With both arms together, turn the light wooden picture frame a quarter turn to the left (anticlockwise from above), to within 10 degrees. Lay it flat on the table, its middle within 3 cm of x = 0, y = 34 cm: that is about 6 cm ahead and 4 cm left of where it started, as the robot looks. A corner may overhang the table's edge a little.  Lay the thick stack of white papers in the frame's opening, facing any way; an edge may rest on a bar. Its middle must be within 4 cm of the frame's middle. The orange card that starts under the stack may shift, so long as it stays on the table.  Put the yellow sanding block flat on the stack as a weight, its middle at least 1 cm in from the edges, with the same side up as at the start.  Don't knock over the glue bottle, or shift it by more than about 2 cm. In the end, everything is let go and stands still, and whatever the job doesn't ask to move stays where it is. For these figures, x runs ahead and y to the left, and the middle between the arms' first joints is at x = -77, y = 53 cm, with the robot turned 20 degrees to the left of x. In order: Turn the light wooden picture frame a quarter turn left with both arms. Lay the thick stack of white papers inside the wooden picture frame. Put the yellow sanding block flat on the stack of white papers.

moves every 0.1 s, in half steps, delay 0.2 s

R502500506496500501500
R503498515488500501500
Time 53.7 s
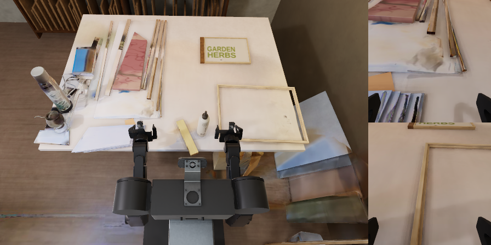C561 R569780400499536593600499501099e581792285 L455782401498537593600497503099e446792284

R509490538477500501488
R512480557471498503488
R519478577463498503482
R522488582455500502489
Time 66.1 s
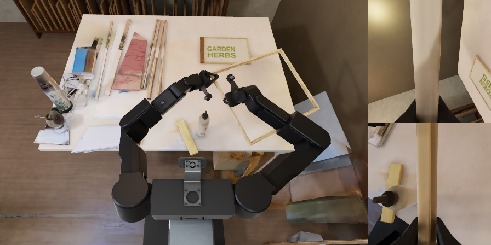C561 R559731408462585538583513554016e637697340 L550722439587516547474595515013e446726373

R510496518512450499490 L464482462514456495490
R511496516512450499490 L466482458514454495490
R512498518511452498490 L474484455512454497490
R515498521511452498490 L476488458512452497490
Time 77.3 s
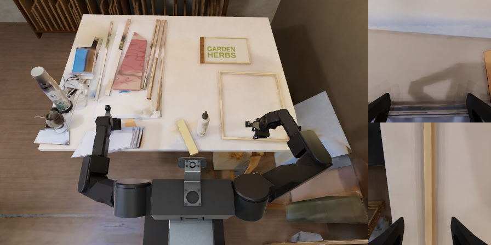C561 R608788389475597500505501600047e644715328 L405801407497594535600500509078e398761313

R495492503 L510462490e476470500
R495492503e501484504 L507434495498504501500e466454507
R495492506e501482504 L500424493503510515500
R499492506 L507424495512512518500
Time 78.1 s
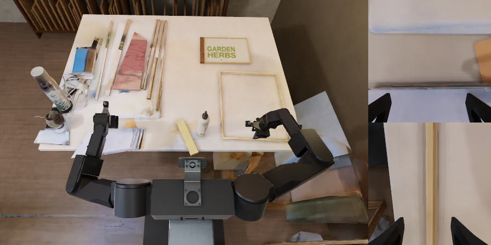C561 R607787388475597500505501600047e644713328 L403785402485591539599514504074e389750309

R496494505 L505510412513530547494
R496494505 L507512408513532544500
R496494505 L500508405513534544500
R496494505e499486506 L496506403513534544500
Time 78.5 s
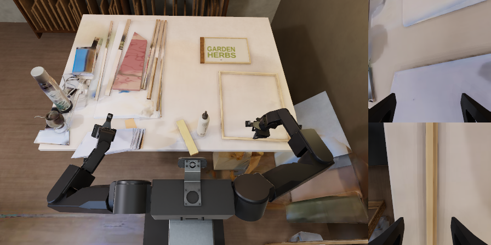C561 R607787388475597500504501600047e644712328 L397784387459572556584554493064e380737294

R498496504e499484506 L494512402514534541500
L494520402512534538500
L487532410510534536500
L483538422512534538500
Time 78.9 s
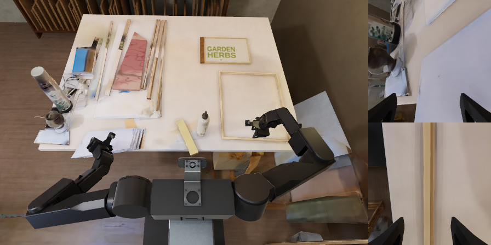C561 R607787389474597501504500600047e644711329 L393782373453548574562578489064e375725284

L467552431513530540500
L457566435513530540500
L453578445513528540500
L452594448512524538500
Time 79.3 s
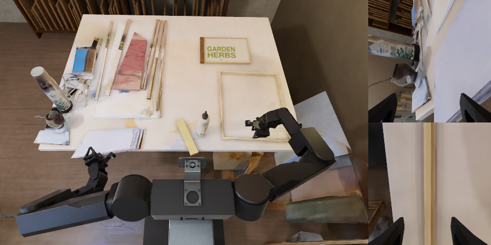C561 R607787389475597501504500600047e644710329 L390784363466522591533594490064e375721280

L456586460512520531500
L457572476511514526500
Re499488503 L470546489509510520500
Re498486504 L480538489503504512500
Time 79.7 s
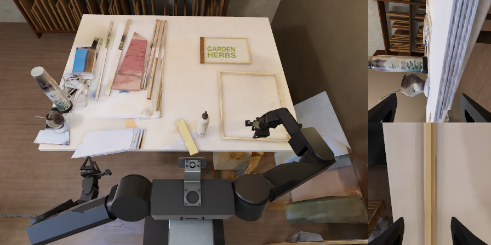C561 R607787389475597501504500600047e644710329 L383797356485503599505600498064e379733274

L497524488
R501496502 L504516492
L510510493
L510510493
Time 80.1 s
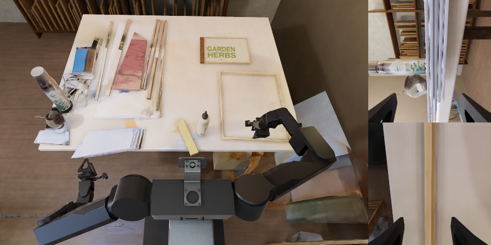C561 R607787389475597500504501600047e644709329 L379800355487500599499600500064e381739273

L512510492
L510510493
L513512494
L512512492
L512512492
L510512493
L510512493
L510512493
L510510493
L510510493
L510512493
L511510495
L510510493
L513510494
L513512494
L513510494
L513510494
L513510494
L513510494
L513510494
L511510495
L508506497
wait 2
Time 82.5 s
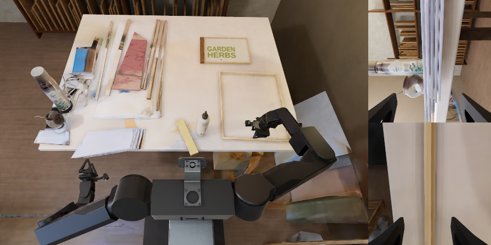C561 R607787389475597501504500600047e644709329 L380802354487501599500600499064e381739273

hold
L500500507
L499500516
L499500537
L497502553501498497500
L494502558
L489502554
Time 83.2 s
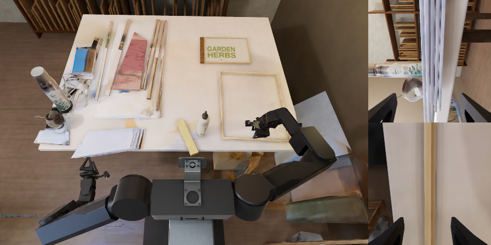C561 R607787389475597501504500600047e644709329 L382802361488500599500600500064e381741275

L488504535
L489504522
L490506507499496498460
L492506503499496498460
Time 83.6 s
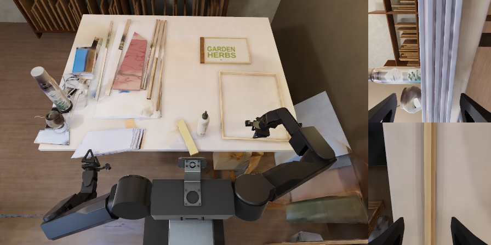C561 R607787389475597501504500600047e644709329 L381801369488499599500600501064e382743278

L494506499499498498460
L493504500500498500470
Re498488504 L491500501500498500478
Re498488504 L493500500500498500478
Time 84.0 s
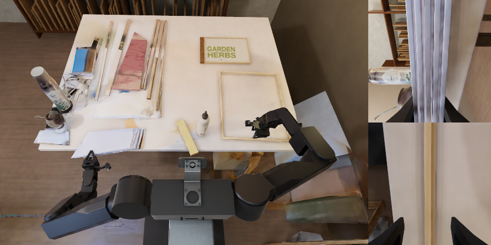C561 R607787389475597501504500600047e644708329 L381802369488501599501600500023e382744279

L491488501500498500478
L491476501
R495498503499506506500 L494446502
R489492505497514509500 L497416502
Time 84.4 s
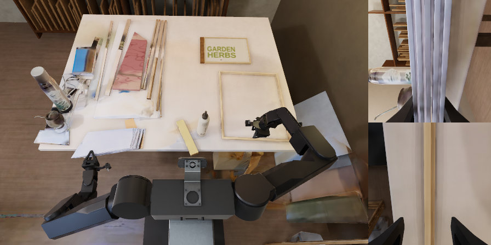C561 R607786389475597501504500600047e644707330 L381802370487501599501600500023e381741279

R479480512491530518507 L510392510
R475472517488542525507 L525384526507504500490
R479468522488548525509 L558392542508504497490e480436514
R481470518486550526506 L578404546508506497490e487454513
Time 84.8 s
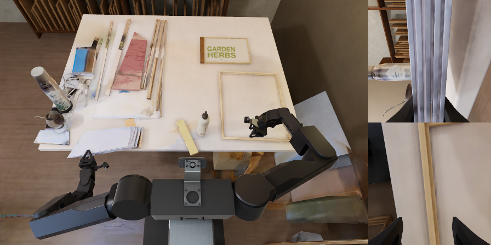C561 R599782391460592502522507597052e644706329 L380790369484504599501600496023e377731280

R475468517485548527509 L605410554508506494490
R467468515486546529506 L619416564508506497490
R460466516487544531509 L627402575514506495490
R458466509485542532506 L630402573516506491490
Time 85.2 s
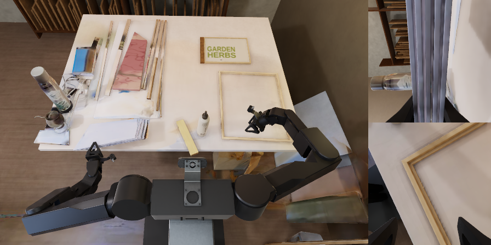C561 R596776396446584510551523583061e645705327 L393782375483507598499600493023e376726282

R460470508485544532509 L636414564512506489490
R457468508485544532506 L634418561510506490490
R453470506485542532508 L632410562512506492490
R451464510489540534505 L631404563514506493490
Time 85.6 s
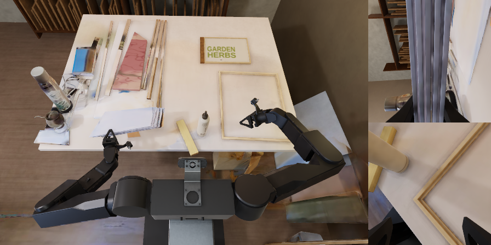C561 R588767401434570527570546554073e647704323 L418770390483507598498600493023e379737289

R449460511493540536506e508516483 L633406559514506493490
R450462512495540535500e506520484 L632410558513506491490
R449458513497540538500 L629410554512506492490
R446454517500540539500 L627410554513506494490
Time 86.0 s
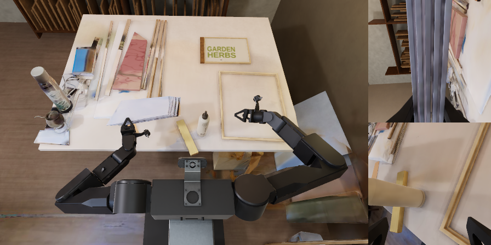C561 R581760406430556544571564530079e648705320 L438761400484506598499600494023e387750302

R445454519502538538500 L627410551513508494490e590548610
R442456518504536538500 L626414549512506492490e600538611
R433452519507536542500 L622418550510504490490
R427446521510538546500 L618422555508504494490
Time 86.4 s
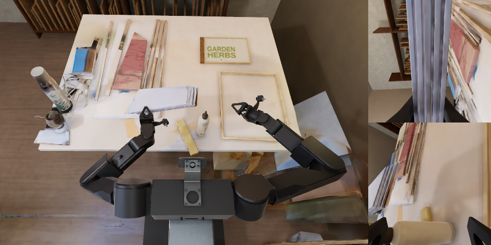C561 R575749413439536571558581508080e647715319 L465748411486504599500600496023e406761325

R430432526512542550500 L613426556507504495490
R432432525514540549500e406674528 L616430556507504495490
R439440525512538545500 L608434552507504495490
R447444525512538545500 L599438549505502497490
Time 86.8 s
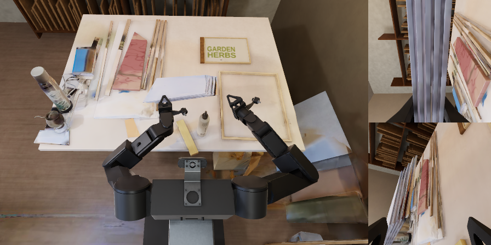C561 R565739419458516589533594499080e636743321 L489737422490502599501600498023e426762344

R455458519506530537500e377604541 L576448540
R458468517505524533500e375592533 L563454535
R471478510504518524500 L539464522
R482492505500510514500 L523470516
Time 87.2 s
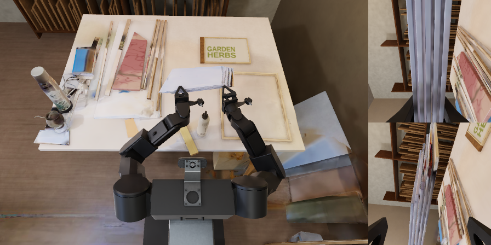C561 R557729424479501598509600501080e617763329 L506730429491502600502600498023e442759355

R499498503500506507500e461526500 L507474507
Re471522496 L502474503
R492504498499498506500 L500474500505500497490
R493510497 L503474501505502497490
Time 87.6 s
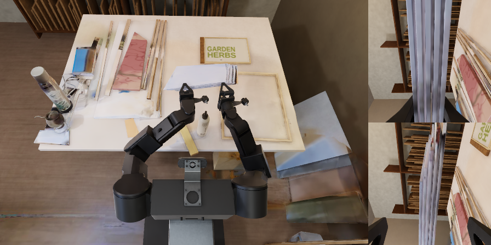C561 R557727425486498599504600502080e607769332 L509730431490503599502600497023e446757357

R496510498 L501472502505502497490
R496510498 L500472500507500495490e507500503
R496510498 L500472500507500495490e508500502
R496510498 L499474498504500495490
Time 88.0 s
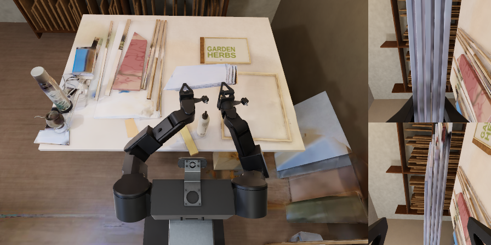C561 R556727425485498599503600502080e606770332 L509729431491502600501600498023e446757358

R496510498 L499482498
R496510498 L499482498504500495490
R496508498 L499480498505500494490
R496506498 L501482497504500495490
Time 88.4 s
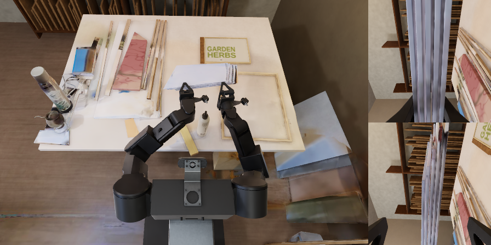C561 R556727425485499599503600502080e606770332 L509729431490502599501600498023e447757358

L501482497
L501482497
L501482497504502495490
L501482497504502495490
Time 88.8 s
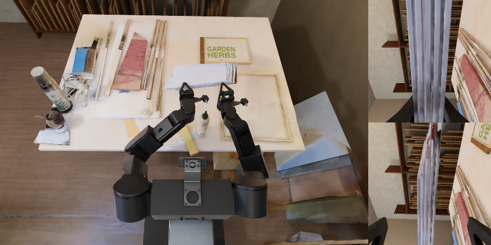C561 R556728425485499599503600501080e606770331 L509728431490502600501600498023e447757358

L499482498504500495490
L499482498504500495490
L499482498504500495490
L499482498504500495490
L499482498504500495490
L501484497
L501486497
L502488496
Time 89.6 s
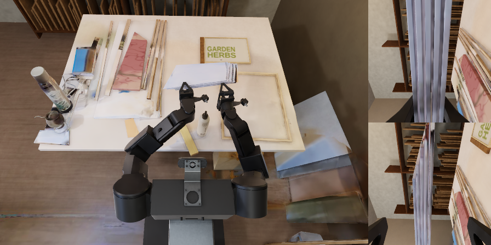C561 R556728425485499599503600501080e606770331 L509728432490502599502600499023e447757358

L501488497
L501488497
R498498508 L501488497
R495496518 L501488497
R489494541500500500495e456506528 L502490496
R484490562500500500495e437506543 L502490496
R482486568497502507491 L502492499
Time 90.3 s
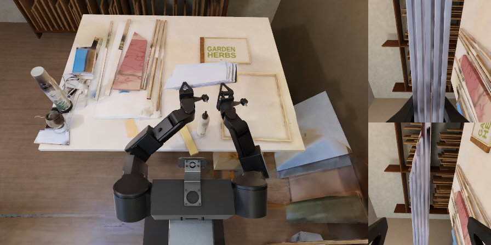C561 R554728427483499599506600502079e603770333 L509727431490501600503600499023e447757358

R492486566498504501494 L502492499
R502492552499504498495 L502494499
R499498537e469496522 L500492500
R495502521499502498460e466506511 L500494500
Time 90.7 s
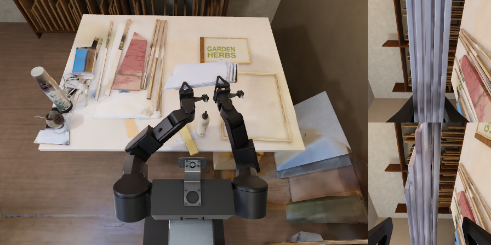C561 R552726436483499599502600501070e596770339 L509727431490501600503600499023e447757358

R494498512498500504460 L500494500
R503498508500500500460 L499494498
R508496509500502500466 L499494498
R508502509499504498477 L500492500
